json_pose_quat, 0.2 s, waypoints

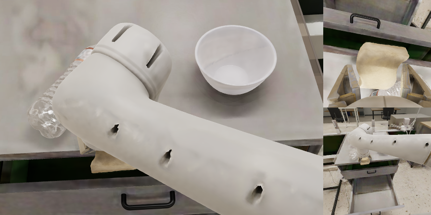R 559 74 19, 33 10 -94, -28 96 0, 93. Camera 160 2 649, 59 1 -81, 1 -100 0
{"arm": {"position": [0.559, 0.074, 0.019], "rotation": [0.172, -0.137, 0.975, 0.026], "gripper": 0.093}}

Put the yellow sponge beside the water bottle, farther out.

{"arm": {"position": [0.560, 0.072, 0.019], "gripper": 0.051}}
